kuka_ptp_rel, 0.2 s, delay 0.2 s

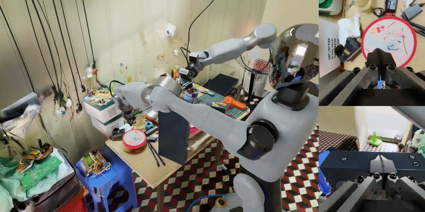R joints -120 -66 81 87 105 14 -56, 423 160 426, -27 92 -27, 96 29 3, 1. L joints 128 66 -57 -58 -70 4 51, 671 262 150, 20 -22 -96, -97 -15 -17, 4. Camera -186 832 1023, 59 -55 -59, -68 -73 0

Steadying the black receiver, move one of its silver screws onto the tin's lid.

R: PTP_REL {A1 0.03, A2 0.03, A3 -0.01, A4 0.04, A5 0.02, A6 -0.06, A7 -0.05}
R: GRIP(1.8)
L: PTP_REL {A1 1.87, A2 0.49, A3 -0.16, A4 1.44, A5 -0.03, A6 -0.59, A7 -0.52}
L: GRIP(0.0)
